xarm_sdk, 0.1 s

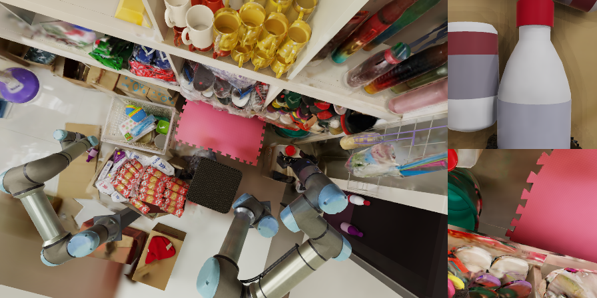R 379 -547 818, 48 0 -88, 4 100 2, 87. L 614 802 27, -1 1 -100, 69 72 0, 46. Camera 372 -226 1601, 6 -5 -100, -8 -100 4
right.set_servo_cartesian([378.5, -546.9, 817.8, 178.6, 28.8, 177.3])
right.set_gripper_position(849)
left.set_servo_cartesian([614.4, 802.1, 27.0, 179.8, -1.0, 136.2])
left.set_gripper_position(451)

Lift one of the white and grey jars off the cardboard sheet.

left.set_servo_cartesian([614.0, 802.5, 30.6, 180.2, -0.6, 136.2])
left.set_gripper_position(61)
